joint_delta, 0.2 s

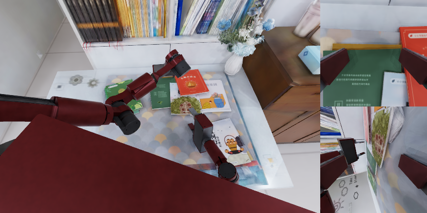R joints 86 -114 -89 -87 40 37 18, 471 -9 73, 76 54 -35, -30 -20 -93, 92. L joints -126 -116 112 -54 29 82 -58, 718 202 44, 40 20 -89, 43 -90 0, 87. Torso joints 564. Base. Head 19 57. Camera 91 18 725, 51 18 -84, 33 -94 0

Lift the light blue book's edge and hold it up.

R504499500508499498500499 L500500500500500500500501 B500500500 E500500
